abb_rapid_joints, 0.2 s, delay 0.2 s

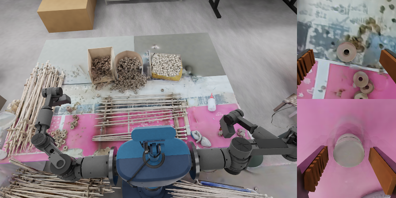R joints -21 -3 -118 -99 -71 -61, 264 -531 33, -1 0 -100, -100 4 1, 42. L joints 2 40 -47 -88 69 -9, 547 642 104, 32 6 -95, 21 -98 1, 68. Camera -179 25 1212, 55 -3 -84, -6 -100 -1
T_ROB_R: MoveAbsJ [-21.1,-2.9,-118.1,-99.1,-71.2,-60.8], vmax, fine, tool0;
T_ROB_R: g_MoveTo 42.3;
T_ROB_L: MoveAbsJ [1.9,40.1,-47.0,-87.6,69.3,-9.4], vmax, fine, tool0;
T_ROB_L: g_MoveTo 68.0;

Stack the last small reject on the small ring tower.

T_ROB_R: MoveAbsJ [-16.3,-3.9,-119.0,-96.8,-75.4,-61.5], vmax, fine, tool0;
T_ROB_R: g_MoveTo 42.6;
T_ROB_L: g_MoveTo 67.4;
